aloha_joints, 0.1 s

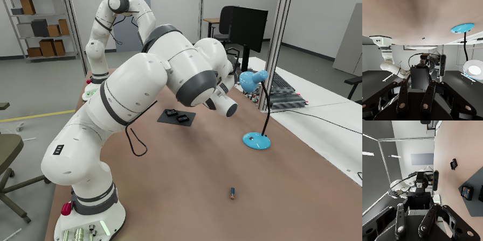R joints -15 46 50 -109 76 121 -52, 463 1 254, -27 96 1, 0 1 -100, 64. L joints -5 26 -28 -122 -110 115 -27, 462 12 255, 2 -100 0, 100 2 0, 52. Camera 125 -1041 694, 24 82 -53, 96 -28 0
[-0.082, 0.461, -0.484, -2.136, -1.919, 2.006, -0.465, 0.59, -0.265, 0.802, 0.881, -1.894, 1.331, 2.119, -0.910, 0.72]

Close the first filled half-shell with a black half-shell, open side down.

[-0.085, 0.463, -0.485, -2.134, -1.920, 2.008, -0.464, 0.14, -0.265, 0.801, 0.880, -1.892, 1.330, 2.118, -0.908, 1.00]
